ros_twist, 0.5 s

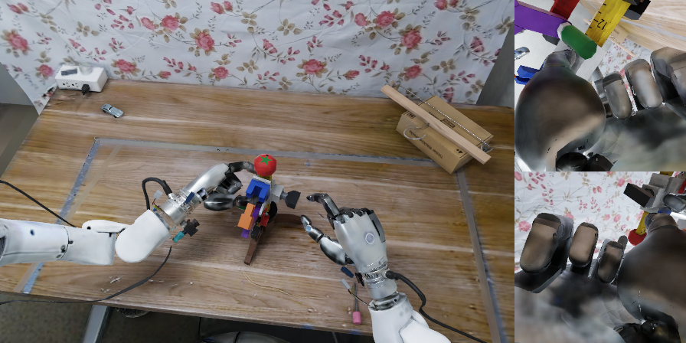R 464 -112 201, 54 84 -12, -51 20 -84, 34, tips 30 -137 246, 30 -180 245, 29 -143 144, 51 -138 138, 63 -148 117. L 528 -12 169, -5 -96 -26, 100 -6 2, 27, tips -43 151 229, -42 189 229, -14 157 133, 6 159 130, 23 168 117. Camera 36 -36 891, 60 4 -80, 6 -100 0

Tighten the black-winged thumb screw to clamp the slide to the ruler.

right_twist: {linear: {x: 0.054, y: 0.018, z: -0.058}, angular: {x: 0.05, y: -0.01, z: 0.06}}
right_gripper: {position: 0.036}
right_thumb: {thumb_x: 0.000, thumb_y: 0.000, thumb_z: 0.000}
right_index: {index_x: 0.000, index_y: 0.000, index_z: 0.000}
right_middle: {middle_x: 0.000, middle_y: 0.000, middle_z: 0.000}
right_ring: {ring_x: 0.000, ring_y: 0.000, ring_z: 0.000}
right_little: {little_x: 0.000, little_y: 0.000, little_z: 0.000}
left_twist: {linear: {x: 0.000, y: 0.000, z: 0.000}, angular: {x: 0.00, y: 0.00, z: 0.00}}
left_gripper: {position: 0.000}
left_thumb: {thumb_x: 0.000, thumb_y: 0.000, thumb_z: 0.000}
left_index: {index_x: 0.000, index_y: 0.000, index_z: 0.000}
left_middle: {middle_x: 0.000, middle_y: 0.000, middle_z: 0.000}
left_ring: {ring_x: 0.000, ring_y: 0.000, ring_z: 0.000}
left_little: {little_x: 0.000, little_y: 0.000, little_z: 0.000}
